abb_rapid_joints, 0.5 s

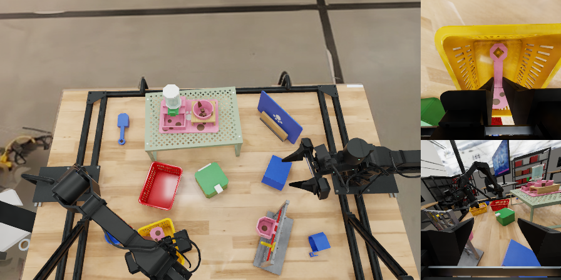R joints 0 4 3 -7 -7 13, -22 -221 173, -12 98 -13, 97 9 -23, 80. L joints -40 123 92 -69 -7 29, -213 173 41, 21 7 -97, -35 94 0, 14. Camera -308 7 1020, 43 0 -90, -2 -100 -2
T_ROB_R: MoveAbsJ [0.3,3.9,3.1,-6.6,-7.4,12.8], vmax, fine, tool0;
T_ROB_R: g_MoveTo 79.8;
T_ROB_L: MoveAbsJ [-40.3,123.5,91.7,-69.4,-6.9,29.0], vmax, fine, tool0;
T_ROB_L: g_MoveTo 13.9;

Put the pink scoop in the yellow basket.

T_ROB_L: MoveAbsJ [-40.4,123.7,90.0,-67.0,-7.0,28.9], vmax, fine, tool0;
T_ROB_L: g_MoveTo 0.0;
